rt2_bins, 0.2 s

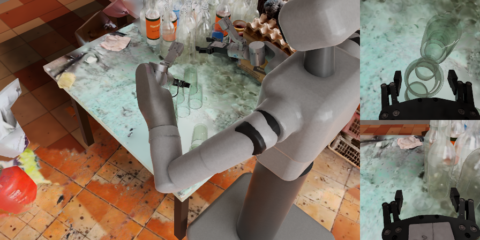R 569 -222 195, 95 14 -28, 14 -99 -2, 70. L 472 29 208, 28 -65 -70, -91 -40 1, 69. Camera -251 725 1176, 46 -45 -76, -69 -72 2

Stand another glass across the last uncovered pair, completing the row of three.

0 128 128 128 128 128 128 0 124 135 142 128 128 128 2
